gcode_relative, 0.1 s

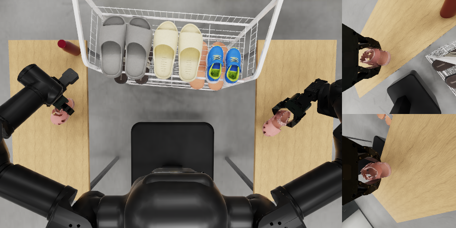R 212 -489 1, -51 13 -85, -69 -65 31, 55. L 260 505 -1, -29 16 -94, -61 -79 6, 55. Camera 301 7 1109, -6 1 -100, 1 -100 -1

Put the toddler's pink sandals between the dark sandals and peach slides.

T1 G91 G1 X0.0 Y0.0 Z0.0 A0.0 B0.0 C0.0 S40.4
T2 G91 G1 X1.3 Y-2.5 Z0.4 A-1.1 B-0.3 C-3.9 S40.0
